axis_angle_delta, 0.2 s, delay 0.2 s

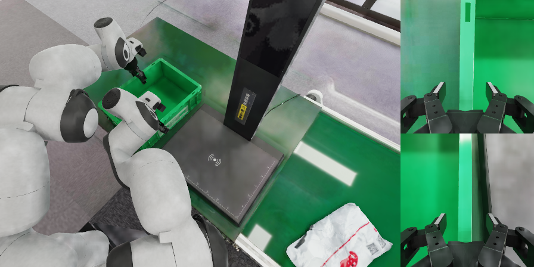R 524 367 94, 37 -5 -93, -5 -100 3, 60. L 655 641 94, 16 -2 -99, -4 -100 1, 60. Camera 278 -47 878, 36 29 -89, 62 -78 0

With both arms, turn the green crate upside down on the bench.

right position: 0.3 0.7 -0.3; rotation: 0.92 -0.26 -0.28 1.6; gripper: 6.0
left position: 0.5 0.0 -0.2; rotation: 0.51 -0.54 -0.67 1.4
